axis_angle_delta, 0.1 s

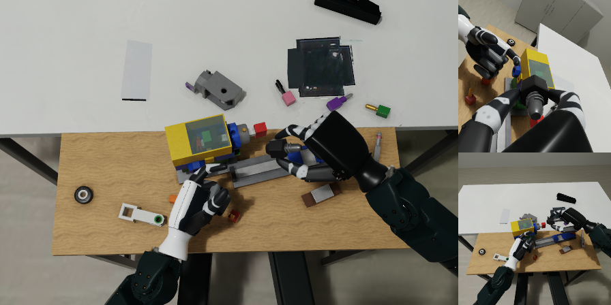R 424 -39 250, 11 91 -39, 87 10 49, 29, tips 8 71 188, 24 120 186, 7 87 132, -14 98 127, -34 112 121. L 378 50 206, 39 -63 67, 88 5 -47, 48, tips 9 93 188, -1 145 196, 15 94 146, 37 102 140, 57 114 131. Camera 180 39 1017, 29 0 -96, 1 -100 0

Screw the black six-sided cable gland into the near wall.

right position: -0.5 0.5 -0.3; rotation: 0.84 0.55 0.01 3.0; gripper: 0.0; ring: 0.0 0.0 0.0
left position: 0.6 -2.4 0.4; rotation: -0.86 0.39 -0.33 5.6; gripper: 4.8
